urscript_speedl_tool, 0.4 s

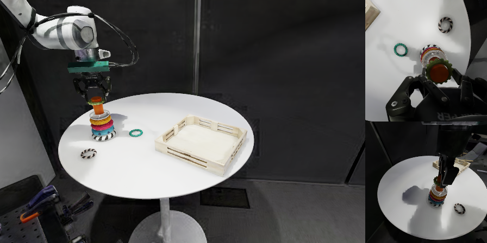R -363 345 803, -2 100 -2, -96 -2 -26, 67. Camera 520, 0 48 88, 100 0 0

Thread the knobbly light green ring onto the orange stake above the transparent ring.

speedl(in_tool([0.000, 0.000, 0.040, 0.00, 0.00, 0.00]), a=5)
rq_move(177)
